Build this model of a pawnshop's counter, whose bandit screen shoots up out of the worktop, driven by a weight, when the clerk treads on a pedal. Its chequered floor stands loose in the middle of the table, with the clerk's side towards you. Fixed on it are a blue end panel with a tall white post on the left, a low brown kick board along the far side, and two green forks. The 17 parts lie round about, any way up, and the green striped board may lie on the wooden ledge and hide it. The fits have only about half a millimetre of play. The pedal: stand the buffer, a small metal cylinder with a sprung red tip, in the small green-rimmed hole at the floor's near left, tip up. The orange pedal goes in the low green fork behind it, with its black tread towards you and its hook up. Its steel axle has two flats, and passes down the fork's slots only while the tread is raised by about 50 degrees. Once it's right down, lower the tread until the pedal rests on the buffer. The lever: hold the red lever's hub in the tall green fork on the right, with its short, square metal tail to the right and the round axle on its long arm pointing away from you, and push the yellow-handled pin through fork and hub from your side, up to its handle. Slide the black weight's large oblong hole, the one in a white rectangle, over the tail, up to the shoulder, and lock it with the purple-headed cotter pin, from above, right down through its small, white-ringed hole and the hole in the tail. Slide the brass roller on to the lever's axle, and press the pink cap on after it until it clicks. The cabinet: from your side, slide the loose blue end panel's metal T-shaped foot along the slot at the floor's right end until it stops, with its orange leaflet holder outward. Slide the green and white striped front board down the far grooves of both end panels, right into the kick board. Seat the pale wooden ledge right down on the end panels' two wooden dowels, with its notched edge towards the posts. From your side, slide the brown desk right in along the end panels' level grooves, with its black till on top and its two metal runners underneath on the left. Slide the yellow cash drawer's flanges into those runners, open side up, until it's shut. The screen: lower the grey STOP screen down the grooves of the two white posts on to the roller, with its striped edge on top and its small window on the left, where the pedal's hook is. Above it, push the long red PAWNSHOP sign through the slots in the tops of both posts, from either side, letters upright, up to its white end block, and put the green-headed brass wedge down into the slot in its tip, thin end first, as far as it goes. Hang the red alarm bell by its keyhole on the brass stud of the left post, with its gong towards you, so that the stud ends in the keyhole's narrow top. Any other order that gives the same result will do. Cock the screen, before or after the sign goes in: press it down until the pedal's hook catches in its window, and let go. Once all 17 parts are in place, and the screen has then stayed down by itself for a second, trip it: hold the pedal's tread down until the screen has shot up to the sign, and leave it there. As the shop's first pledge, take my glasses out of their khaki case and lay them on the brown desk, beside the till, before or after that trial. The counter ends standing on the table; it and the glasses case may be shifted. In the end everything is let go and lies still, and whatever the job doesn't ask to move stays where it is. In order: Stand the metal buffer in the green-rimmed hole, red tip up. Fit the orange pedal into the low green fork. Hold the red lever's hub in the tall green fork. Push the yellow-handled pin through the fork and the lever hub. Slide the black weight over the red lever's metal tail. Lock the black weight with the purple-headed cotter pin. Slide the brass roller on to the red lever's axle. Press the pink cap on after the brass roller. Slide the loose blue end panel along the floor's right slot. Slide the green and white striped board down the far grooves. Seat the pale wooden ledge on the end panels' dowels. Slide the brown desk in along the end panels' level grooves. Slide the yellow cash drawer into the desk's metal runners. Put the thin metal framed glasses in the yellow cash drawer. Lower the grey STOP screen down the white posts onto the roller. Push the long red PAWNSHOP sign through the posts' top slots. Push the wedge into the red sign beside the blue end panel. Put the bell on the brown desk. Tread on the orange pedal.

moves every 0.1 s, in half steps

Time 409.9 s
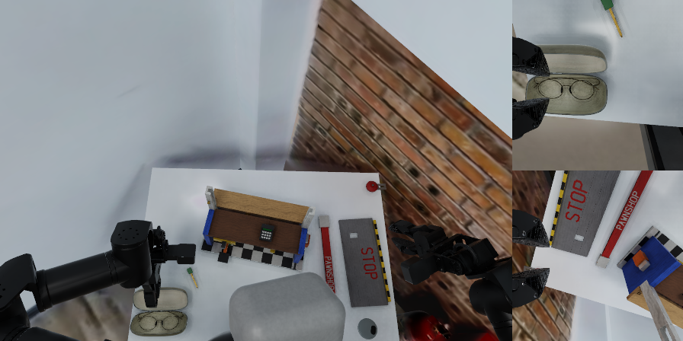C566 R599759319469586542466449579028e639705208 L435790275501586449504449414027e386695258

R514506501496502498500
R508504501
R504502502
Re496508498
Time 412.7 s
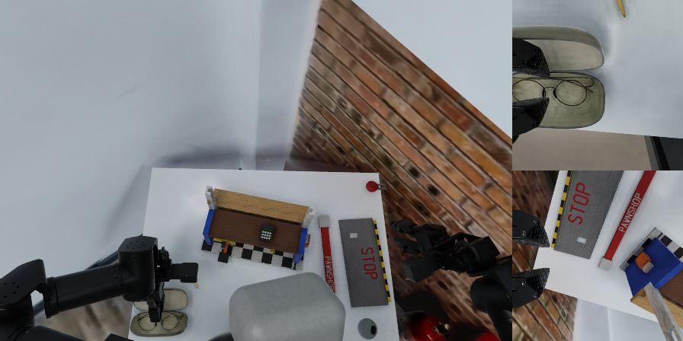C566 R601760319470586540466451580028e639706209 L435806266501587450504450414026e387700258

L502490498500500500493
L502490498500500500495
L500490498500500500493
L500490498500500500495
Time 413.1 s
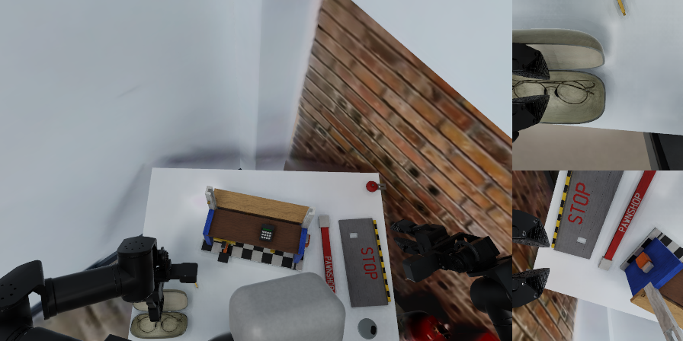C566 R601760319470586540466451580028e639706209 L435805265501587450504450414018e387699257

L500496502500500500492
L500500504500500500494
L500500504500502500493
L502500504
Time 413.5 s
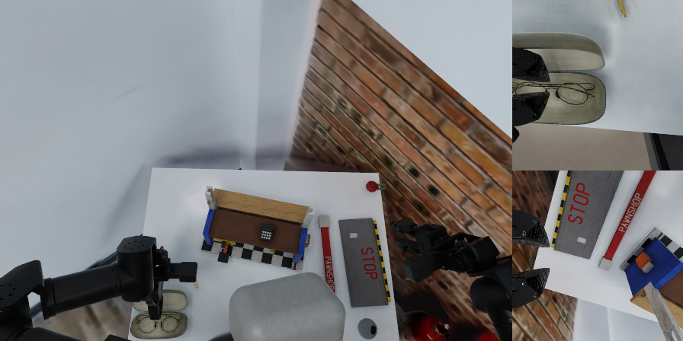C566 R601760319470586540466451580028e639706209 L435804266501587450504450413010e387699257

hold
hold
hold
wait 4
L500500498500500500495
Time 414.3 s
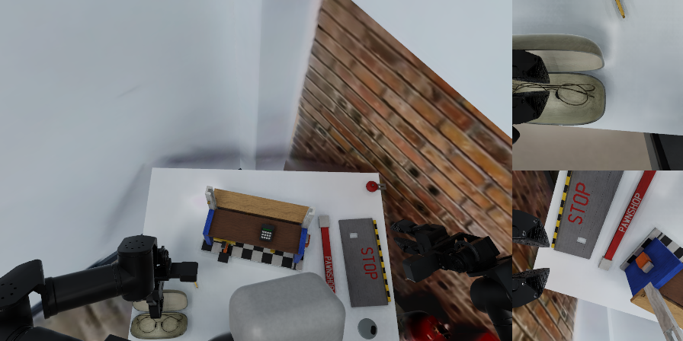C566 R601760319470586540466451580028e639706209 L435804266501587450503450413008e387699257

L500500498500500500495
L500500500500500500495
L500500500500500500495
L502500500500500500495
L502500500500500500506
hold
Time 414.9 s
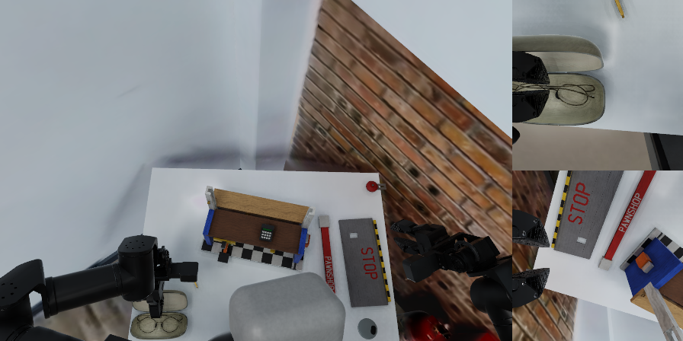C566 R601760319470586540466451580028e639706209 L435804266501587450503450413005e387699257

hold
hold
L500494502
L498490506
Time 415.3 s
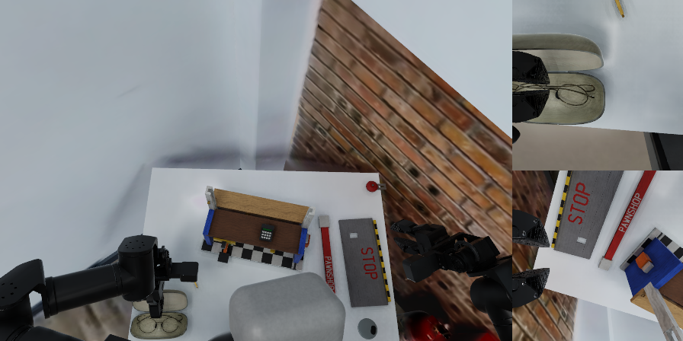C566 R601760319470586540466451580028e639706209 L435804266501586450503450414005e387699257

L499480512
L497474518
L500470522
L497472520
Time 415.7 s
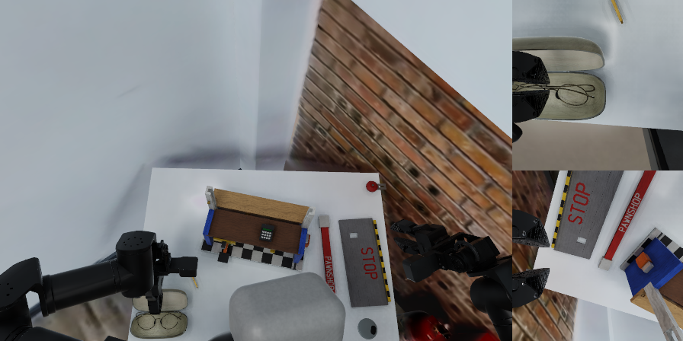C566 R601760319470586540466451580028e639706209 L435799269501586449503449414005e387698257

L499482514
L498494506
hold
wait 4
L500482506
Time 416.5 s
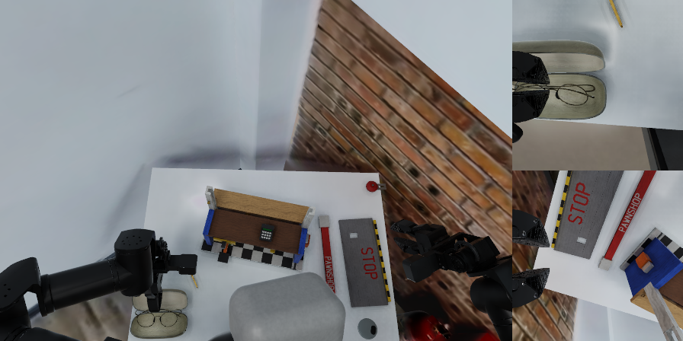C566 R601760319470586540466451580028e639706209 L435797270501586450503450414005e386697257

L503464512
L514448527
L525440536504502500500
L542436551506506498500
